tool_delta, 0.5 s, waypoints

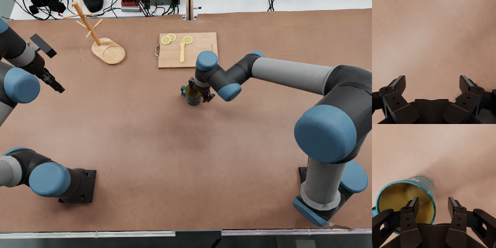R 42 940 512, -5 100 4, 76 6 -65, 47. L -503 692 440, 2 100 3, 74 0 -67, 85. Camera 1023, -2 93 37, 100 3 0

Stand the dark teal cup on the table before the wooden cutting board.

R499519416500501500538 L500500500
